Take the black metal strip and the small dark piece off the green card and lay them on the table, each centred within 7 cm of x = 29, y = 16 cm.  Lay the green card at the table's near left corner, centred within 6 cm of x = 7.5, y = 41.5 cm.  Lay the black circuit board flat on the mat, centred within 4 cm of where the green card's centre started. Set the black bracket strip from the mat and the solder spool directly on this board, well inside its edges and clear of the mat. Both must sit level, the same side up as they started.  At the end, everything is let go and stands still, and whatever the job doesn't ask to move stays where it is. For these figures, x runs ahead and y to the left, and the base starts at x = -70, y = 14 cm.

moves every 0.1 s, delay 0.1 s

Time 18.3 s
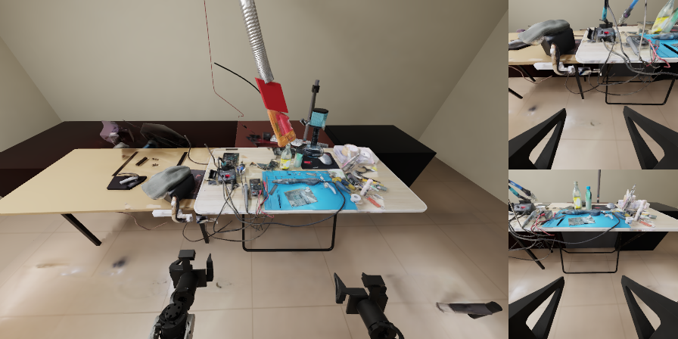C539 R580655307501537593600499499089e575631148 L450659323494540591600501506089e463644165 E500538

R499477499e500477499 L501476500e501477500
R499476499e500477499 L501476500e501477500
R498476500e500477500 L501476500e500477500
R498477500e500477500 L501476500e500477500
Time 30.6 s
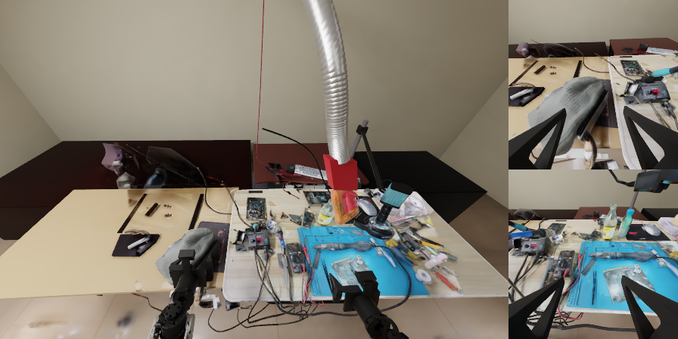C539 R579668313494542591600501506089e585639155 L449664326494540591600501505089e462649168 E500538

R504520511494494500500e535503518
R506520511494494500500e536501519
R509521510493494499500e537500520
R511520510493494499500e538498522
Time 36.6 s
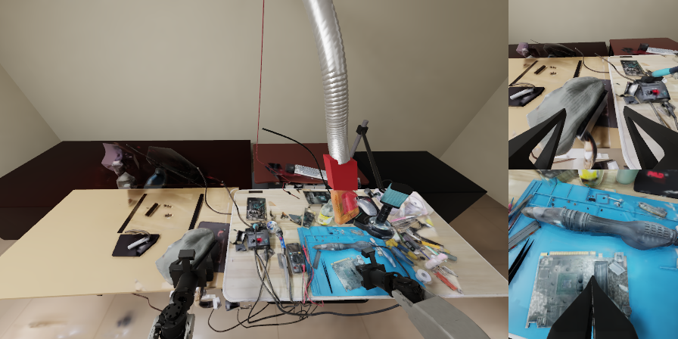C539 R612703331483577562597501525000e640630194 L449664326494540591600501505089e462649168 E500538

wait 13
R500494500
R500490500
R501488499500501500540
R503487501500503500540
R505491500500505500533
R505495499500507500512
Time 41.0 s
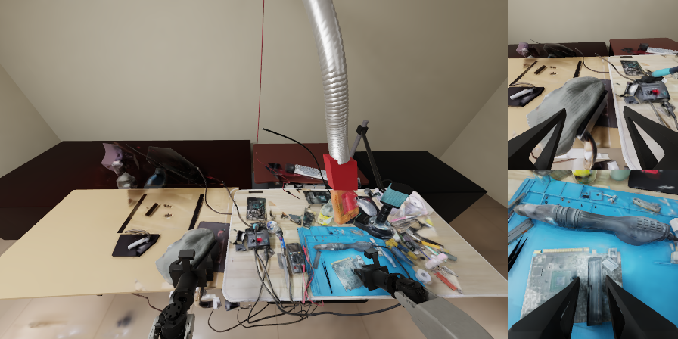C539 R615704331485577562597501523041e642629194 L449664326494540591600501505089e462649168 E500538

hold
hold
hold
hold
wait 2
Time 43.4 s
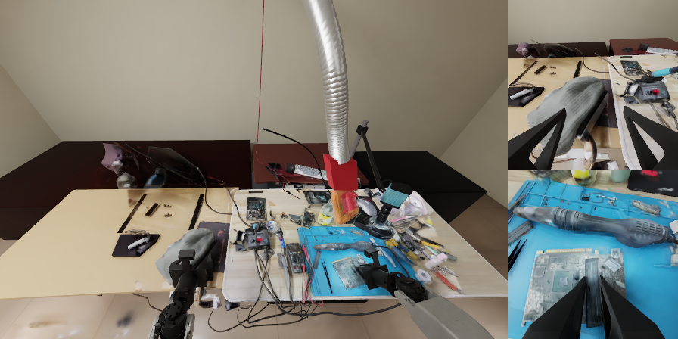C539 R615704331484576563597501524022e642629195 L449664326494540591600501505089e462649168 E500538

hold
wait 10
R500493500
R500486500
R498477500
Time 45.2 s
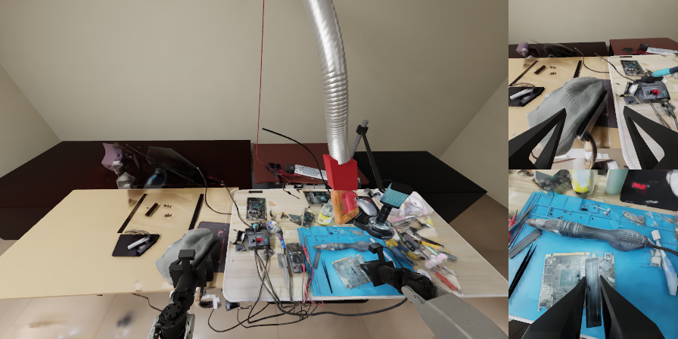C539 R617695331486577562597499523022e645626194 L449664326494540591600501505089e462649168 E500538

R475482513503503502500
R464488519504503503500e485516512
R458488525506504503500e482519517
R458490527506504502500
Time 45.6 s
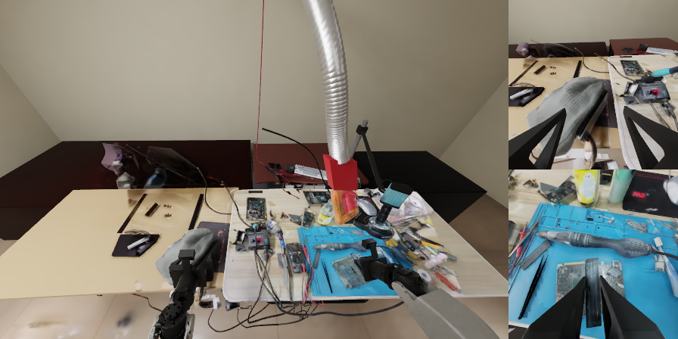C539 R608691334489577563598499518022e640631196 L449664326494540591600501505089e462649168 E500538

R460492528506505503500
R457495530506505503500
R454498531505505502500
R454497535504504502500e467523532
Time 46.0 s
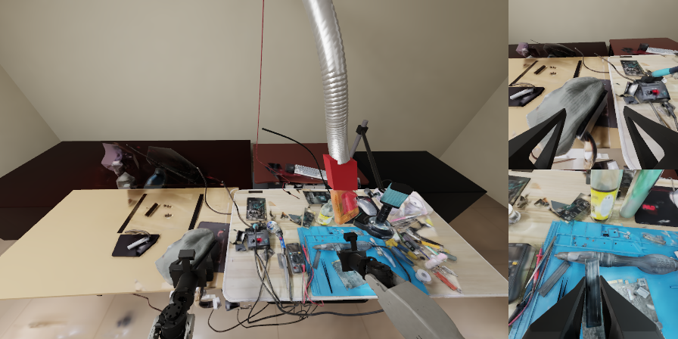C539 R593691343493572569599499511022e629641203 L449664326494540591600501505089e462649168 E500538

R454495539504504503500e468520538
R458492543503503502500
R464492545501504501500
R461492546499503502500
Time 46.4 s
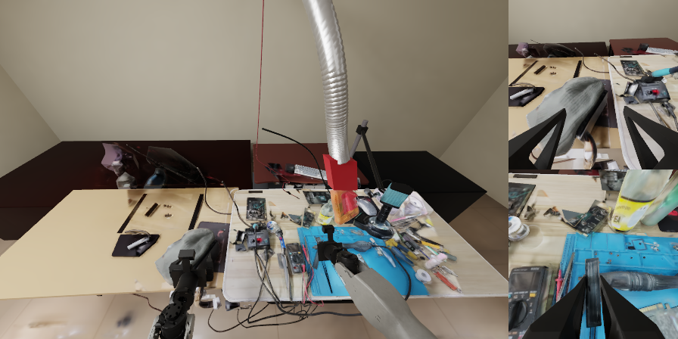C539 R577694353496572570600499506022e617649213 L449664326494540591600501505089e462649168 E500538

R458492547499501502500e469507552
R461494546498501502500e474501553
R466494547498501502500
R476494542499502501500
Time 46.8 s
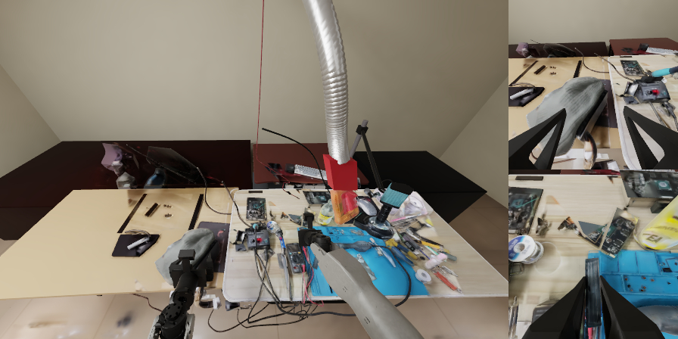C539 R561696369498576565600500504022e602653232 L449664326494540591600501505089e462649168 E500538

R478496534499501501500
R481500521e494494525
R486505512e502493517
R496507507
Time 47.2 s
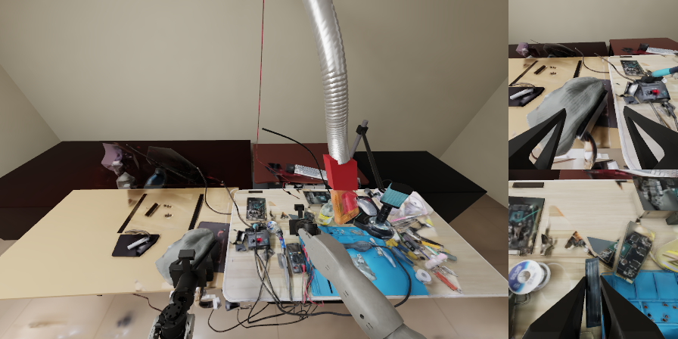C539 R552697380498577563600501503022e595652245 L449664326494540591600501505089e462649168 E500538

R506508507
R502503505
R498496504
R496492504e504496504
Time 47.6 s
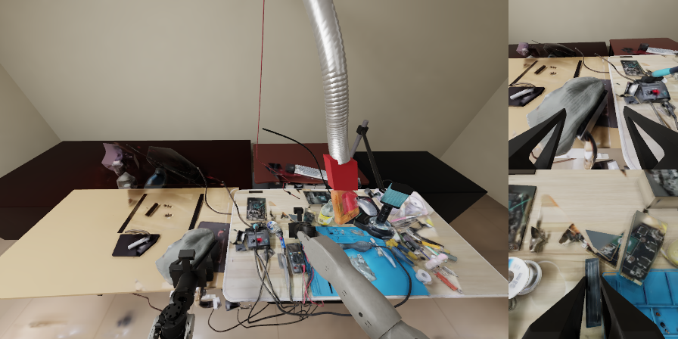C539 R554703380499578562600500501022e596652246 L449664326494540591600501505089e462649168 E500538

R496492504e504496504
R499492505
R499492505
R498493504
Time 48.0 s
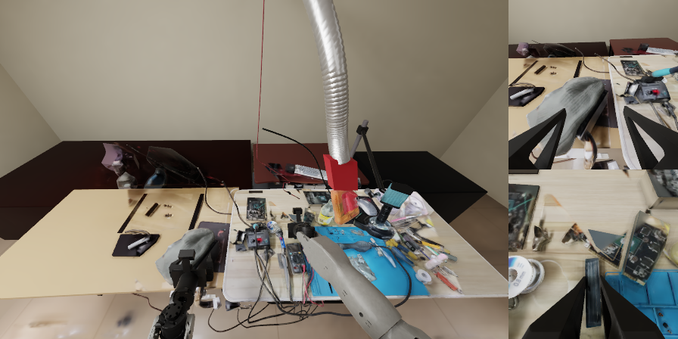C539 R553703380499578563600500502022e597651246 L449664326494540591600501505089e462649168 E500538

R498495502
R499497501
hold
hold
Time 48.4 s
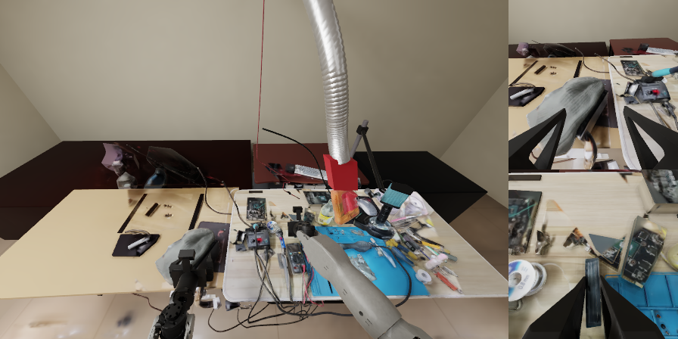C539 R553701381499577564600500502022e597651247 L449664326494540591600501505089e462649168 E500538

hold
R500501501
R500503502
R501504502501501500500
R501507501
R499509499e505496503
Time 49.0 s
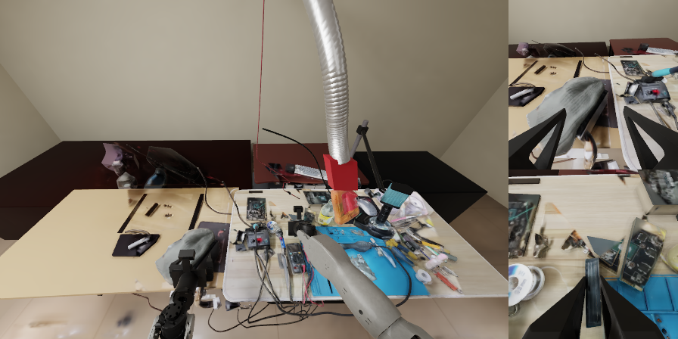C539 R554702382499576565600501501022e597651247 L449664326494540591600501505089e462649168 E500538

R499509498e506495504
R502503500499500500514
R505499501500501500510
R503499501500500500505
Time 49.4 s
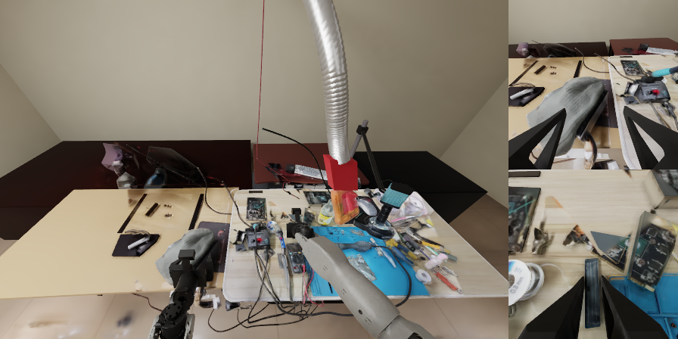C539 R552705381498576565600502502029e598650248 L449664326494540591600501505089e462649168 E500538

hold
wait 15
R500492500
R500486500
R501482498500500500508
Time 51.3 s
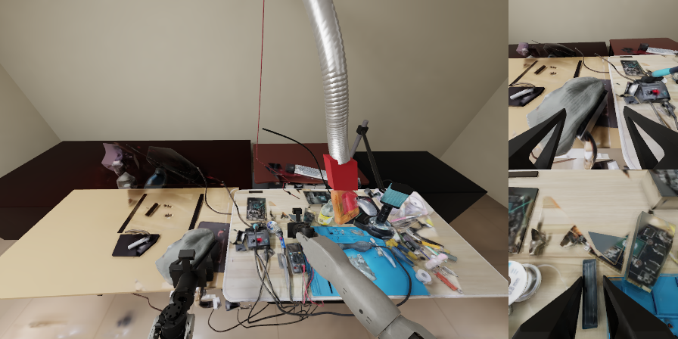C539 R553704382498576564600501502032e599650248 L449664326494540591600501505089e462649168 E500538

R502480498501500500508
R510483492502498500505
R517488485503497500500e533491487
R531492476504495500500e548486477
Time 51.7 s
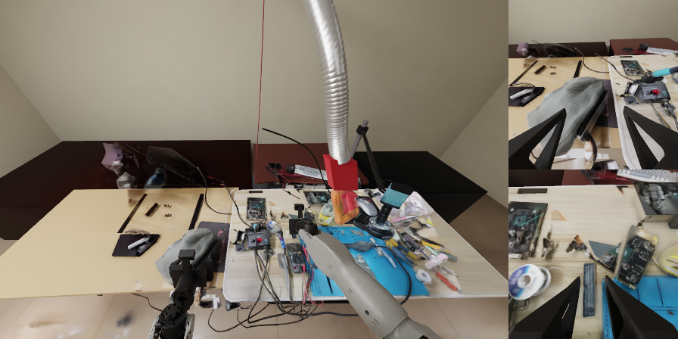C539 R554696381496575567600502503039e603649246 L449664326494540591600501505089e462649168 E500538

R543491473506494498500
R548494466507494498500
R547495465507493499500
R531498475504495500500
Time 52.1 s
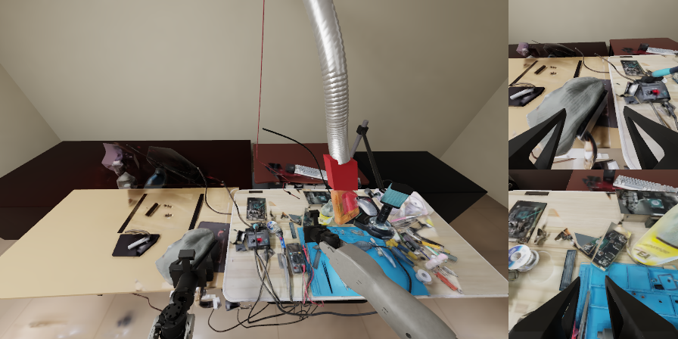C539 R569693371490569572599502512039e622644236 L449664326494540591600501505089e462649168 E500538

R534498474503495499500
R535494474504493500500
R525494479503494500500
R534500478501495497500
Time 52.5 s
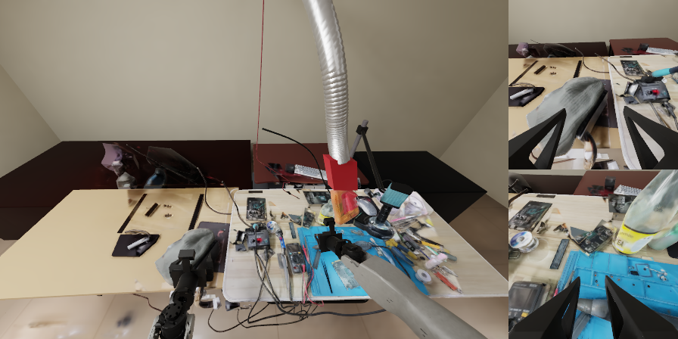C539 R581691362483564575598503520039e637635226 L449664326494540591600501505089e462649168 E500538

R535497476501492499500
R536495472499489500500
R546498471497490497500
R549497474495489496500
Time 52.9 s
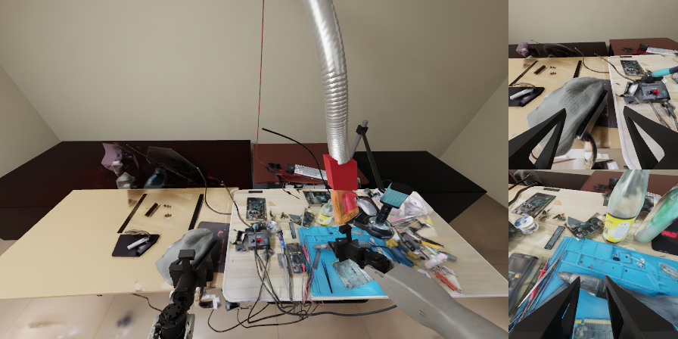C539 R594691354474564573595502532039e650623220 L449664326494540591600501505089e462649168 E500538

R544497474494487496500
R529498483496492497500
R531498485495491496500
R532500481493487496500
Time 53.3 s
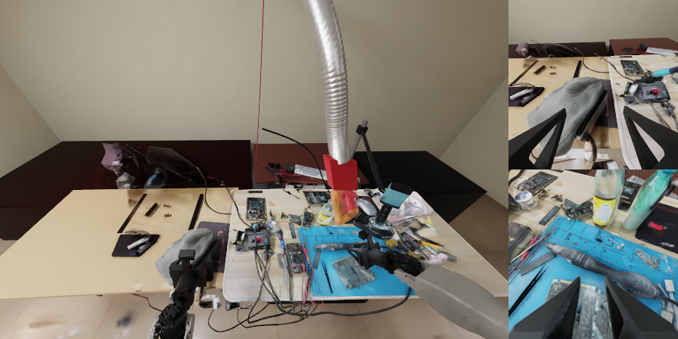C539 R610690346467570564589500545039e662607218 L449664326495540591600501505089e462649168 E500538

R533502480493488495500
R536503487495492494500
R520506493497495497500
R508510496499497499500
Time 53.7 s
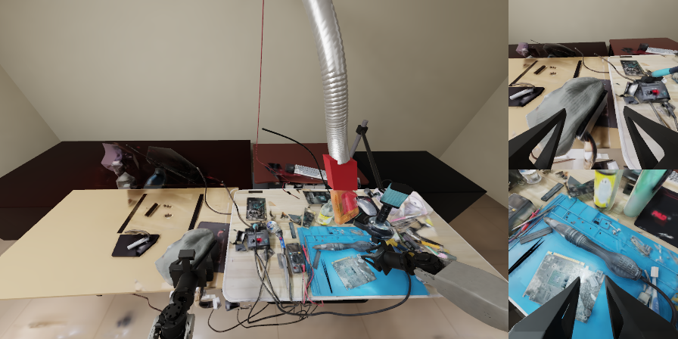C539 R622691340463577553582500558039e667597219 L449664326494540591600501505089e462649168 E500538

R498515496
R496516498
R496509500
R497501501
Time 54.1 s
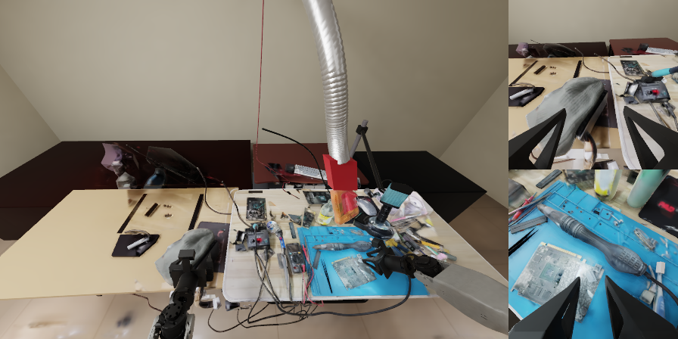C539 R623697339462577551580500559039e666599220 L449664326494540591600501505089e462649168 E500538

R497498501
R498498501e498503498
R498498500
hold
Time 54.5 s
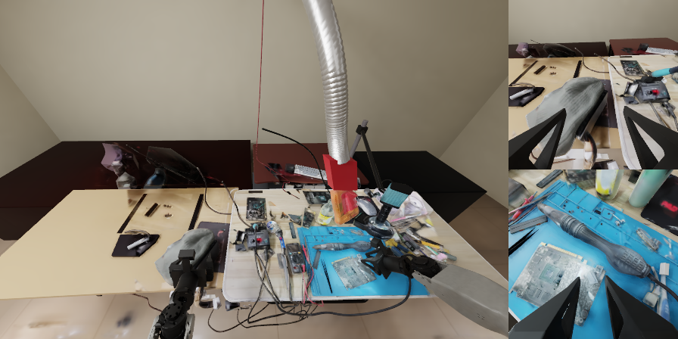C539 R623697339462577552580500560039e666601220 L449664326494540591600501505089e462649168 E500538

R499501498
R499501498
hold
hold
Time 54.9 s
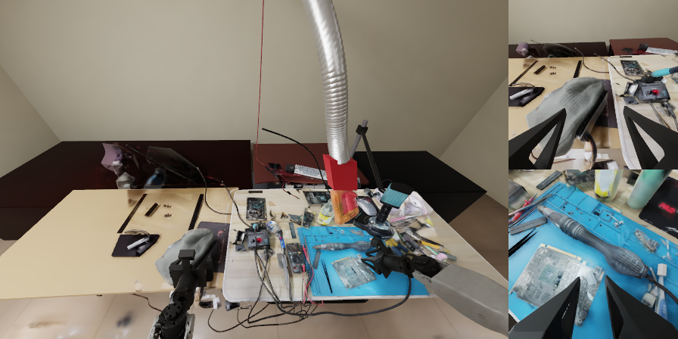C539 R623697339462577552580500560039e666601219 L449664326494540591600501505089e462649168 E500538

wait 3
R500498500
R499501499
R498504499
R497509498
R498511499
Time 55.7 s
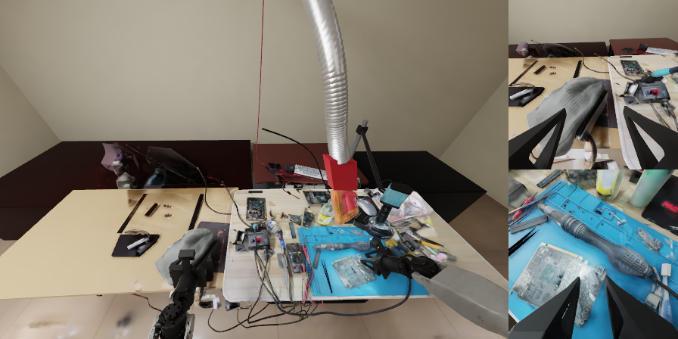C539 R622698339462577551580500560039e665602219 L449664326494540591600501505089e462649168 E500538

R499512500
R499510501
R499503503
R500499502
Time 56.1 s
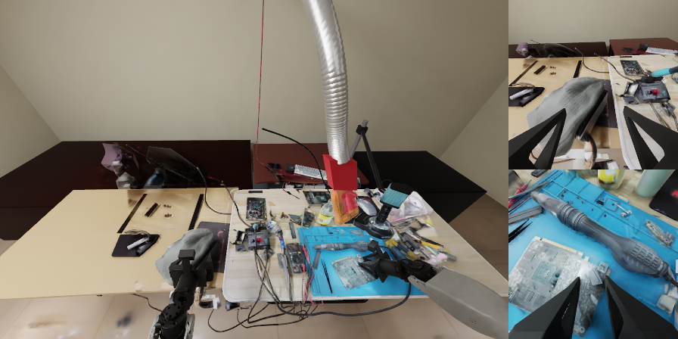C539 R622703338462577551580500560039e663605219 L449664326494540591600501505089e462649168 E500538

R500498501
R500498501
R501498501
R500498501
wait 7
R500498500500500500495
R500499499499500500495
R500499499500500500493
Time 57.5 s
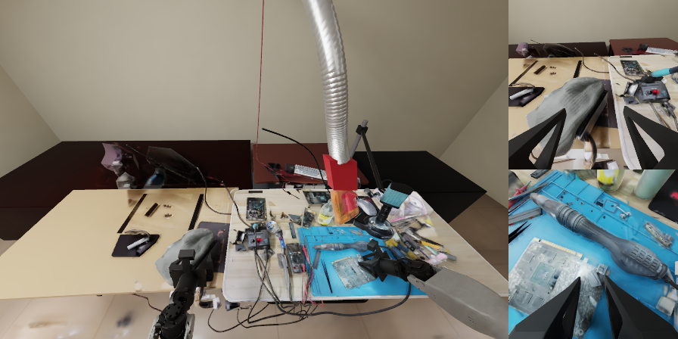C539 R622703339462577552580500560038e663606219 L449664326494540591600501505089e462649168 E500538

R501498500500500500493
R501498500500500500493
R501498501500500500493
R500499500500500500493
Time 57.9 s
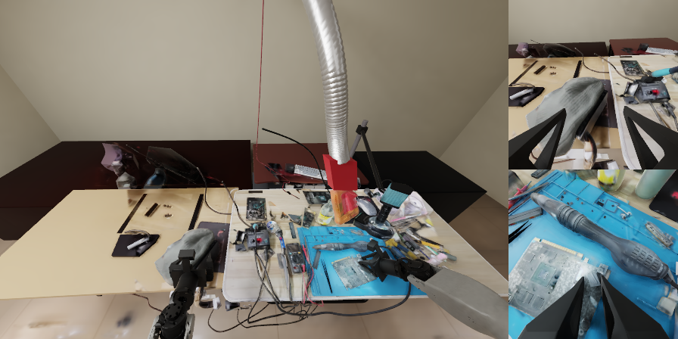C539 R621703338462577551580500560026e663606219 L449664326494540591600501505089e462649168 E500538

R500499500500500500493
R500499500500500500493
R500498500500500500493
R500498500500500500494
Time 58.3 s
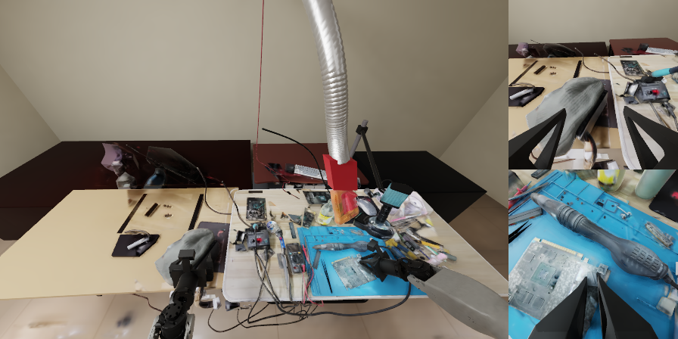C539 R621703338462577551580500560016e663606219 L449664326494540591600501505089e462649168 E500538

R500499500500500500495
R500499500500500500495
R500498500500500500507
hold
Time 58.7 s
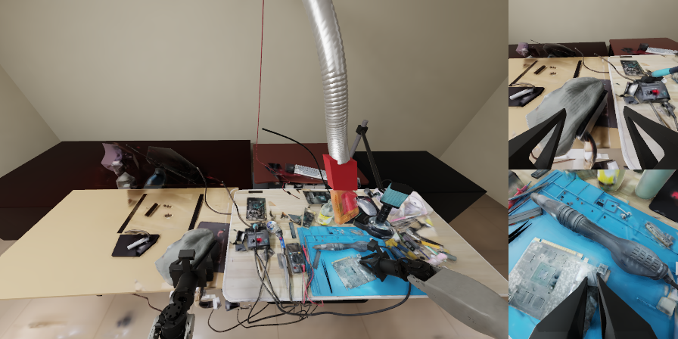C539 R621703338462577551580500560016e663606219 L449664326494540591600501505089e462649168 E500538

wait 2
R500492500
R500485500
R499476499
R502468500
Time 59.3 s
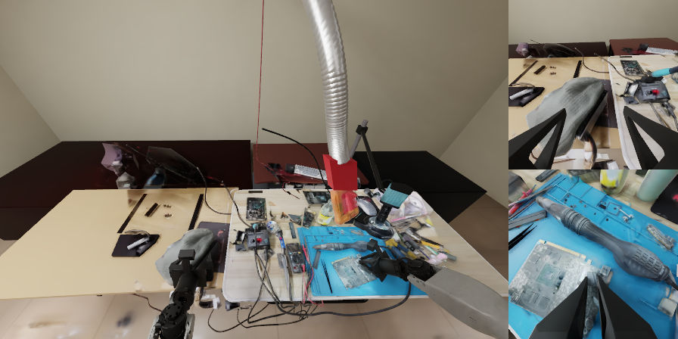C539 R620701338461577551580501560016e664604219 L449664326494540591600501505089e462649168 E500538

R499471501
R493477500500501499500
R481484500501502501500
R469489499502502502500
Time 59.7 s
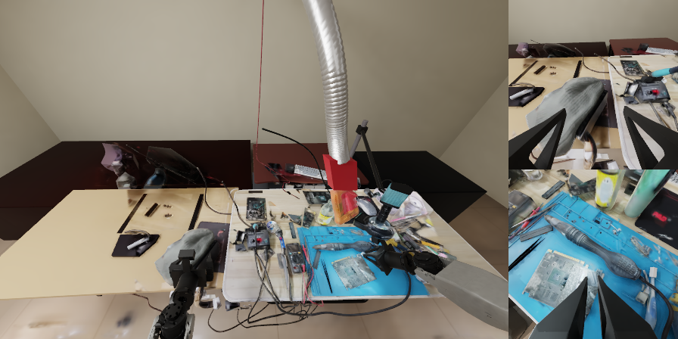C539 R620690340463576553581499559016e667597219 L449664326494540591600501505089e462649168 E500538

R460496499502503503500
R453500500503503504500
R447503503503503504500
R444505504503504503500
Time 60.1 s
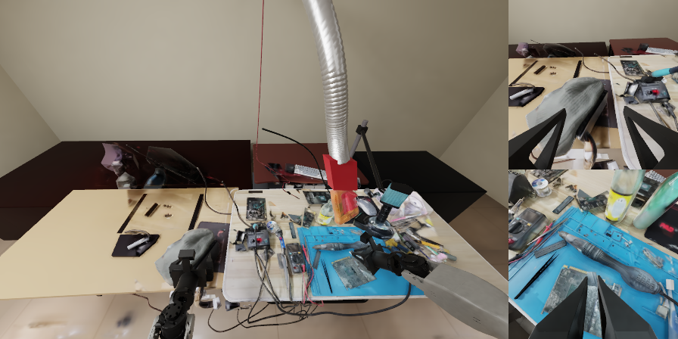C539 R608688340463574557583498556016e665602218 L449664326494540591600501505089e462649168 E500538

R441503512503504503500
R439502517503503503500
R441500526502502503500
R444497531e458544521
